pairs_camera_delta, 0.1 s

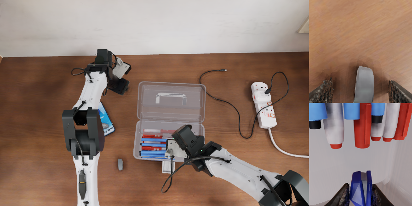R 142 165 855, 5 2 100, 4 -100 1, 21. L -152 -76 1007, 22 12 97, 87 43 -25, 57. Camera 878, -2 -45 -89

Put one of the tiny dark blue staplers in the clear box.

R: position x=+1 y=+0 z=+0 grip=+12 | L: position x=-1 y=+0 z=-1 rotation rx=+0.0 ry=-0.3 rz=+0.2 grip=-40
